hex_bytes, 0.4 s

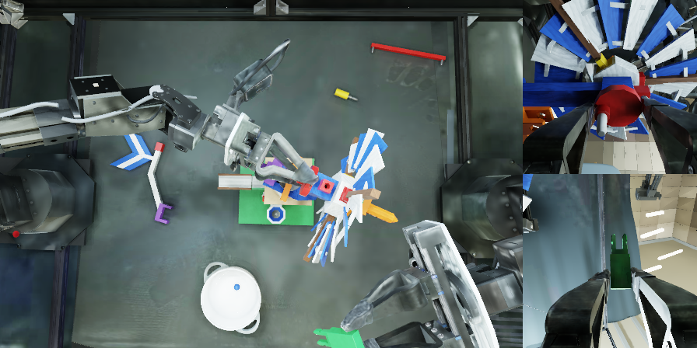R 83 307 -123, -94 9 -33, 33 0 -94, 17. L 51 424 31, 91 5 -41, 5 -100 0, 42. Camera 694, -2 100 9, 100 2 0

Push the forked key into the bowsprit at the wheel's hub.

7557437A58FB79C876FFF800800800800800800FFF
